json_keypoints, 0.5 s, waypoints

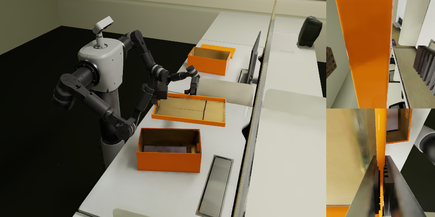R 424 -130 431, -5 26 -96, -99 -17 0, 3. L 603 25 417, 16 -99 1, -1 -2 -100, 80. Camera 963 -1468 1380, -29 77 -56, 94 35 0
{"right": {"points": [429.9, -160.9, 546.7, 435.6, -127.9, 430.9, 413.0, -131.7, 430.9]}, "left": {"points": [584.6, 143.3, 415.5, 602.8, 24.0, 367.3, 603.9, 25.6, 467.3]}}

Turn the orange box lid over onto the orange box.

{"right": {"points": [429.9, -159.7, 547.9, 434.3, -126.9, 432.1, 414.4, -130.3, 432.2]}, "left": {"points": [584.6, 143.3, 415.5, 603.3, 24.6, 407.3, 603.5, 25.0, 427.3]}}
